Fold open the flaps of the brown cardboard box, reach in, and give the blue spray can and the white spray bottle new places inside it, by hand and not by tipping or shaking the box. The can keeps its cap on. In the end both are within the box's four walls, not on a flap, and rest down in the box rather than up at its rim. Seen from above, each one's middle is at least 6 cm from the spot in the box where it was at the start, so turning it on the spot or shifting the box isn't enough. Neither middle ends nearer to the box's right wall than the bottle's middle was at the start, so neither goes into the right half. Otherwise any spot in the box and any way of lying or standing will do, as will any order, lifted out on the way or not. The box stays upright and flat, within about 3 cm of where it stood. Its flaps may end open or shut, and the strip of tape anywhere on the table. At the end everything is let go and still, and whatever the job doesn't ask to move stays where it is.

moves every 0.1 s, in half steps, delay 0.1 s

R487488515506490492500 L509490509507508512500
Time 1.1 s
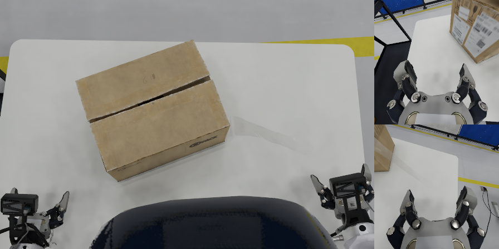C575 R587742292489537592597484518107e602684163 L414744280499540592599514494107e418686152

R472478530513480485500 L517478517514516527500
R455466549522468475500 L529468524521526541500
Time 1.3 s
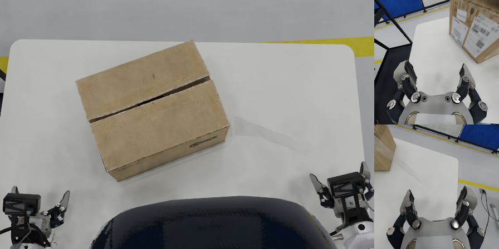C575 R584739295485533593595478523107e603684165 L416741282501535594596525490107e417686153

R444458559526458468500 L536460530527532550500
R440450566528454466500 L540458533529534554500
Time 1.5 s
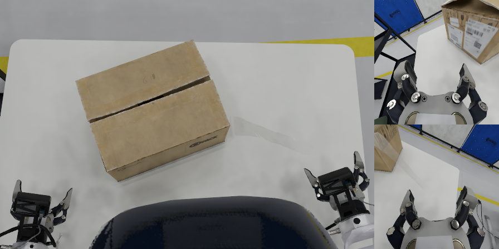C575 R578736300474527593587464534107e606684171 L420736285506526596588544482107e414685155

R439448572530454464500 L540456535529534556500
R437446574530454462500 L542456535529536556500
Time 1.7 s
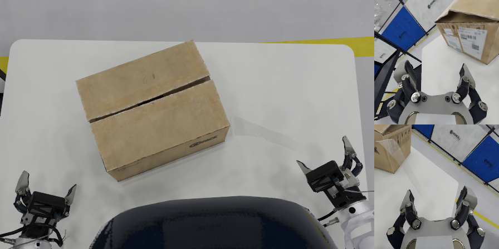C575 R572731307462521590574449543107e610684179 L424732289514518597574563478107e411685159

R437446574530452462500 L542454537531536556500
R439444574530452464500 L540456537531536556500
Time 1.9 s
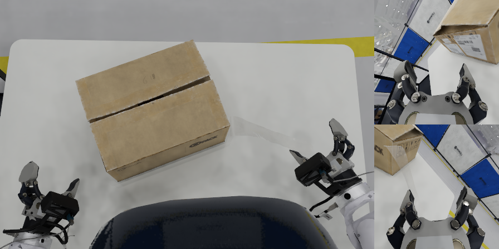C575 R565726314449518584558435549107e612684188 L428726293524510597556580477107e407684163

R441444576530454464500 L538456534530536558500
R439442576532454464500 L536456534529532554500
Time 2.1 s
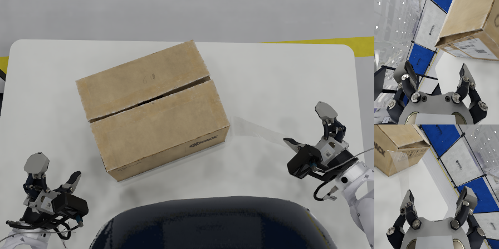C575 R559721321437517576540423550107e614683199 L433722296535506593534592481107e404684168

R439440578532454464500 L534458532527530550500
R445444575530458466500 L529468524522524539500
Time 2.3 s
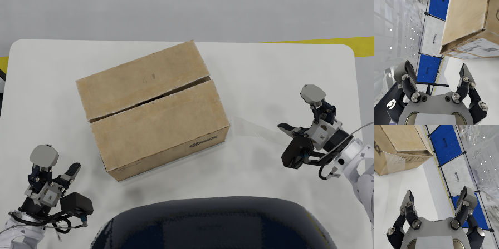C575 R552716327427518565520414546107e613681211 L437717299544504590514598488107e401682173

R452444569528462470500 L519476519514518529500
R461456554521470477500 L511490509507510514500
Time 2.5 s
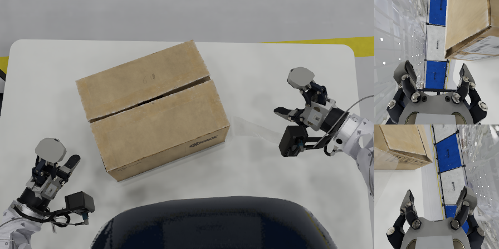C575 R547712334420521556503408539107e611678221 L439715301550505587503600493107e399682176

R469464544517478483500 L502496504
R483482523509490491500
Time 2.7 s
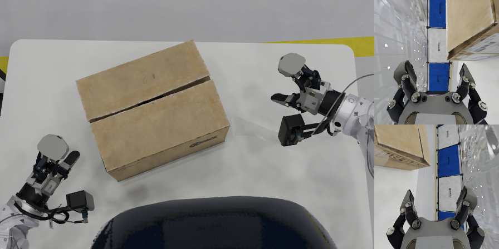C575 R544708338417523550494406534107e609676228 L439714302551504586501600494107e398681177

R493490510
hold
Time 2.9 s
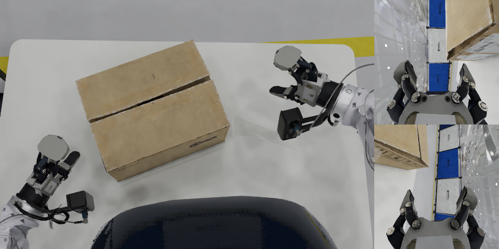C575 R543707339417523550493406532107e608675230 L439714302551505586501600494107e398681177

hold
L513500519
L524500538
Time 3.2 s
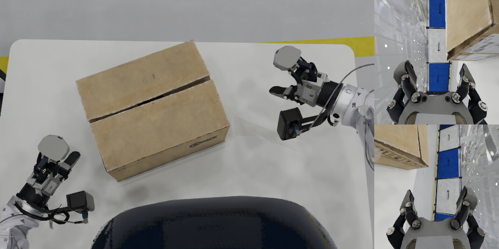C575 R543707339417523550493406532107e608675230 L440715303551505586501600494107e399682178

L529498546
L529500546
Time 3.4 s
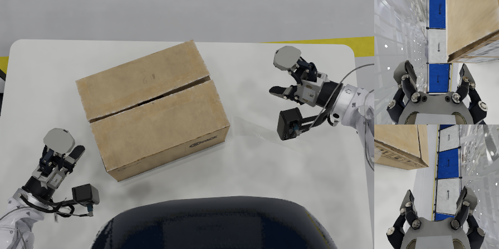C575 R543707339417523550493406532107e608675230 L443715307551505586501600494107e401684181

L532496538
L532492528
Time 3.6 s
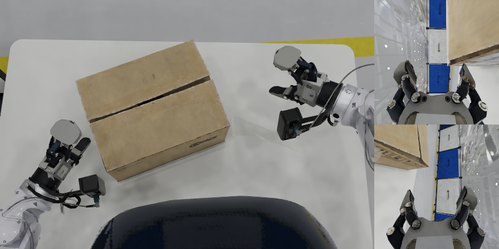C575 R543707339417523550493406532107e608675230 L446714311551505586501600494107e403686185

L529474514
L528458506
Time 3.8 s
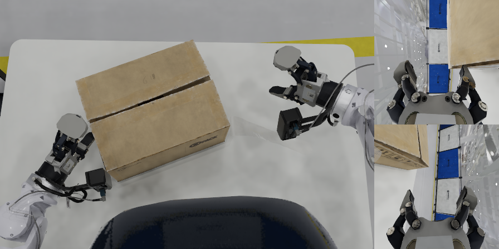C575 R543707339417523550493406532107e608675230 L449713313551505586501600494107e404687186

L529440488496502500500
L526436476492506499500
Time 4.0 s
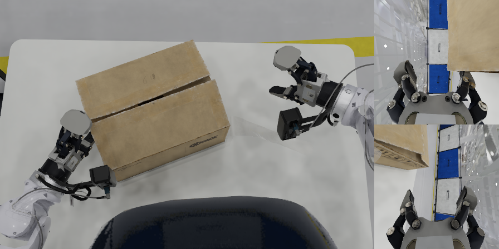C575 R543707339417523550493406532107e608675230 L452708313551507586501600492107e402685185

L529440458492508501500
L527450448492508501500
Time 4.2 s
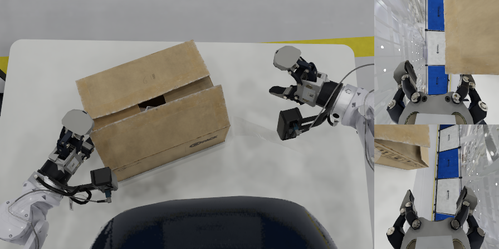C575 R543707339417523550493406532107e608675230 L454701309553510584500599489107e399683182

L532468436490508501500
L532480434488506503500
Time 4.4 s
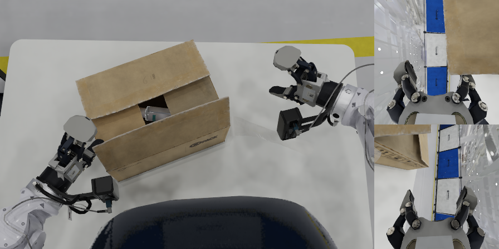C575 R543707339417523550493406532107e608675230 L457698303555513582499599485107e396679179

L533496430488504503500
L533506430488500503500
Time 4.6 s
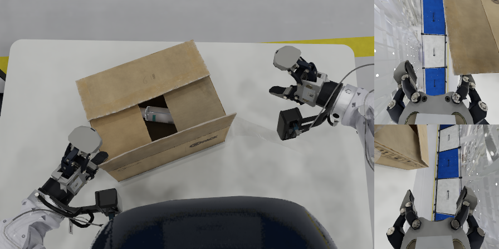C575 R543707339417523550493406532107e608675230 L460697296556517581497598481107e394676174

L530526434486498503500
L530536438488496503500
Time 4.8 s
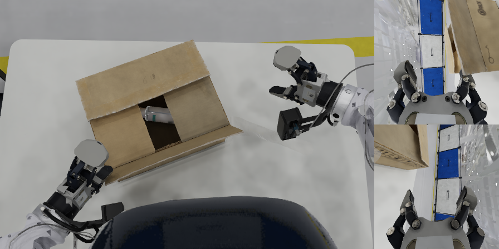C575 R543707339417523550493406532107e608675230 L464699289555522581496597476107e393674170

L523552447488492503500
L523562451486492501500
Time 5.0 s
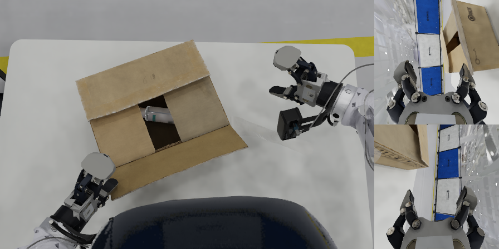C575 R543707339417523550493406532107e608675230 L466704284552526581495596473107e394674167

L518564463486492501500
L514560473488492501500
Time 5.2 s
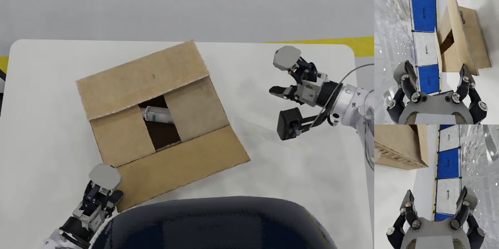C575 R543707339417523550493406532107e608675230 L468710281550530582496595468107e396675165

L510526507492490499500
L510494535496488498500
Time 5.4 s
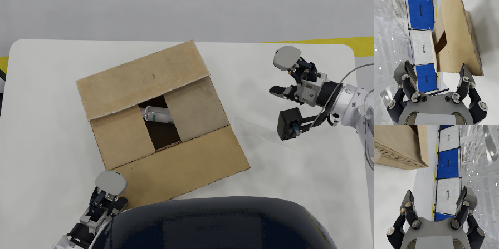C575 R543707339417523550493406532107e608675230 L468715280547533582496593464107e398678165

L512462569498484498500
L516456587496482498500
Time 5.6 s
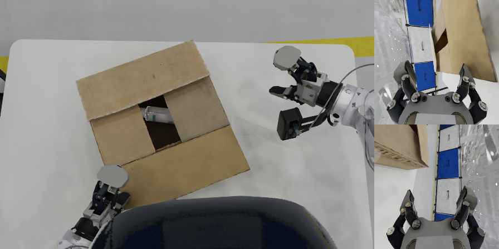C575 R543707339417523550493406532107e608675230 L469713286542535584498593462107e402682168

L519464607500476496500
L516488619498472496500
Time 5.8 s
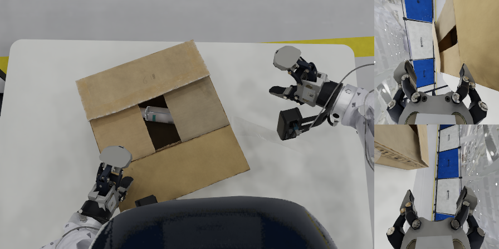C575 R543707339417523550493406532107e608675230 L471708297535534587503593463107e409689175

L516502619498474496500
L515500617498474496500
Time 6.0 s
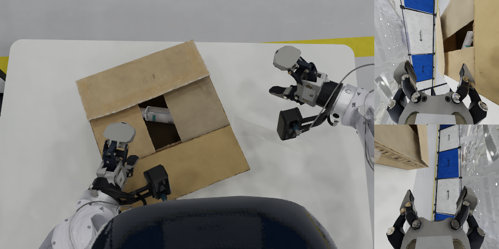C575 R543707339417523550493406532107e608675230 L472708310526534590508592462107e418695185

L512518593496478496500
L511530575498482496500
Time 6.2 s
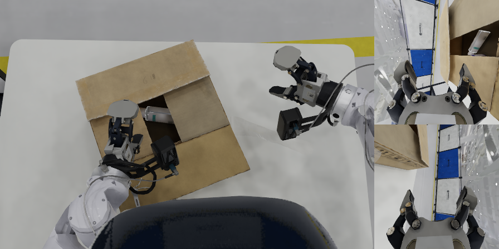C575 R543707339417523550493406532107e608675230 L473709320519535592512592462107e425697193

L504548562496482498500
L504552556496484498500
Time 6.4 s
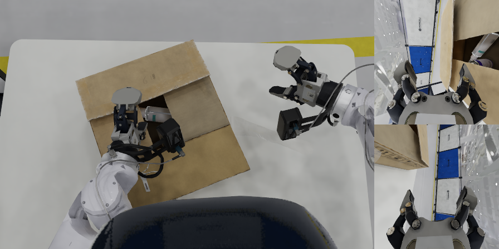C575 R543707339417523550493406532107e608675230 L474714326513536592516591463107e431698198

L503534550496492500500
L501516546
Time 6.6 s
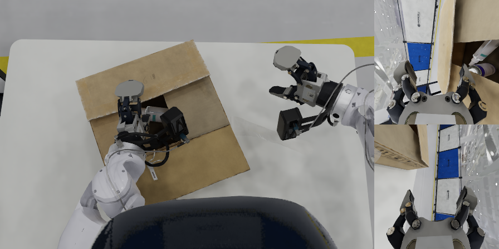C575 R543707339417523550493406532107e608675230 L474718331510537592517591462107e434698203

L501504546
L501508542
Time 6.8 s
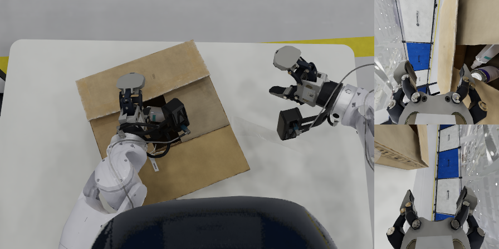C575 R543707339417523550493406532107e608675230 L474719336510537592517591462107e436697207

L500480534
L498452526500500502500
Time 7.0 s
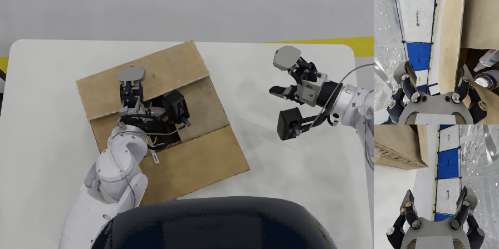C575 R543707339417523550493406532107e608675230 L474718340510538592517591461107e437696210

L490432529
L484430535
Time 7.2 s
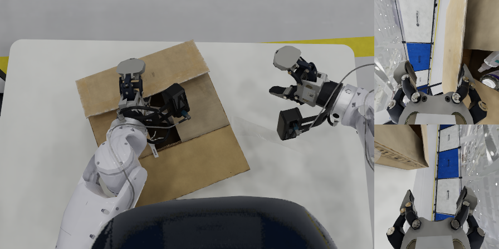C575 R543707339417523550493406532107e608675230 L474712342510538592516591461107e437695213

L473436540
L467440542
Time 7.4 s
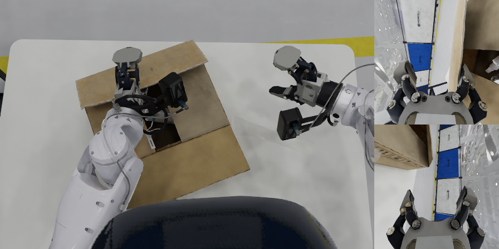C575 R543707339417523550493406532107e608675230 L472705346510537592516591461107e436694216

L459448545
L455452545
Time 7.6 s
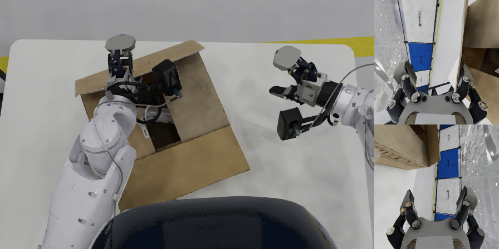C575 R543707339417523550493406532107e608675230 L469700351510537592516591462107e435691220

L451472551
L450490557
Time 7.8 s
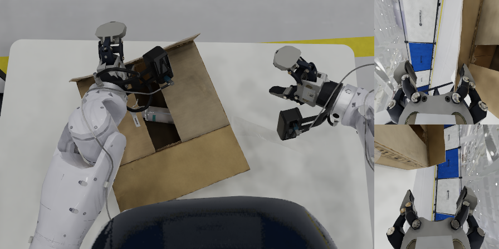C575 R543707339417523550493406532107e608675230 L464696356511537592516591462107e434689224

L446510557
L446518555
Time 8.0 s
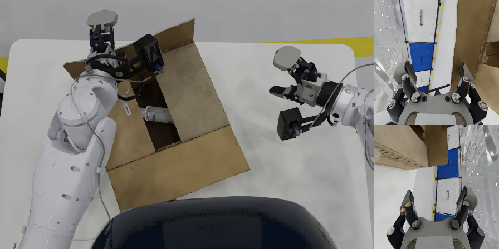C575 R543707339417523550493406532107e608675230 L459697362511537592516591462107e433685228

L449530551500500502500
L453536549
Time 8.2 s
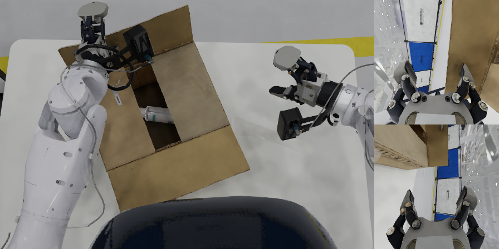C575 R543707339417523550493406532107e608675230 L455699367511536593516591463107e432682232

L459544540500500504500
L468546534502500504500
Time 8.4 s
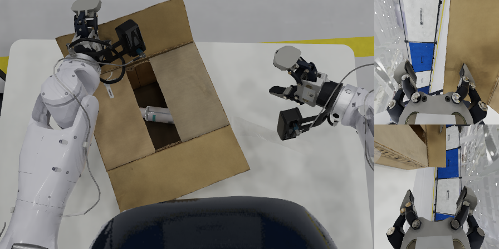C575 R543707339417523550493406532107e608675230 L450703372511536593515592463107e432679236

L482528493
L489506457498502500500
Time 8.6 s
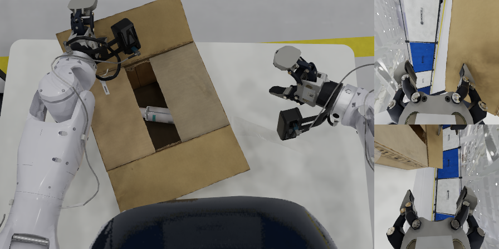C575 R543707339417523550493406532107e608675230 L448706372510535593513592463107e431679235

L489490417500508498500
L483486393502508500500
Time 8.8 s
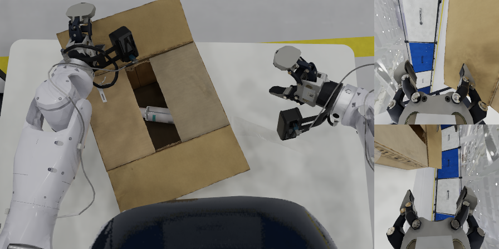C575 R543707339417523550493406532107e608675230 L447705365513536593513592463107e427683229

L478492372500510500500
L479496362500512498500
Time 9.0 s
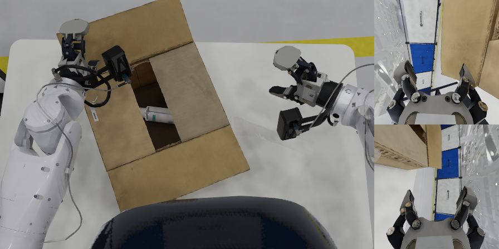C575 R543707339417523550493406532107e608675230 L445705352516536592512592462107e419687217

L469506360500510500500
L467516360498510500500
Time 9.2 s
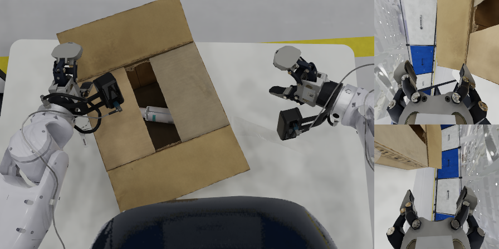C575 R543707339417523550493406532107e608675230 L442705338520535591510592462107e412689204

R470498494500496498500 L467516362498510500500
R439498488500492496500 L465516361500510500500
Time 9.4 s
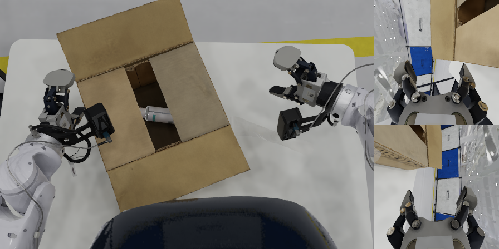C575 R542707339417524550492406532107e607675230 L439707324523536590509592461107e405687191

R397492479502486494500 L467518360500510500500
R373492476503482492500 L465520359498510500500
